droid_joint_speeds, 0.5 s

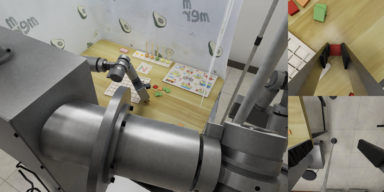R joints 132 -47 -86 -102 38 143 16, 422 -525 160, 4 2 -100, 0 -100 -2, 96. L joints 36 96 -18 -59 -37 77 -38, 488 -30 35, 23 -27 -94, -65 -76 6, 23. Camera -205 -416 890, 60 35 -72, 50 -87 -1

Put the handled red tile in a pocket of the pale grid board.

[0.00, 0.00, 0.00, 0.00, 0.00, 0.00, 0.00, 0.00, -0.09, -0.10, 0.30, -0.16, -0.01, 0.27, -0.92, 0.88]
